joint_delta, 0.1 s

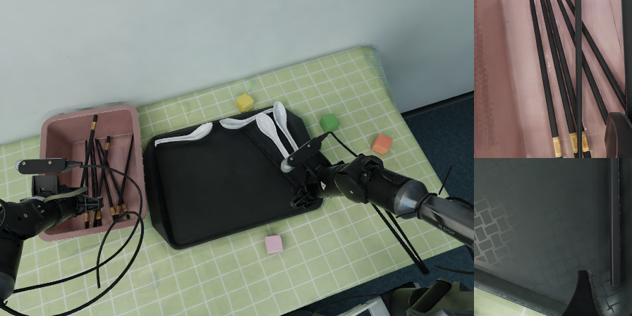R joints 18 92 -47 1 31 -1, 306 -203 62, 30 10 -95, 32 -95 0, 49. L joints 1 103 -72 -20 35 32, 442 260 119, 47 -18 -86, -35 -94 1, 5. Camera 154 21 758, 36 -13 -92, -35 -94 0

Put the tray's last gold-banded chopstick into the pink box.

R500500500500500500501 L501503499502493501495
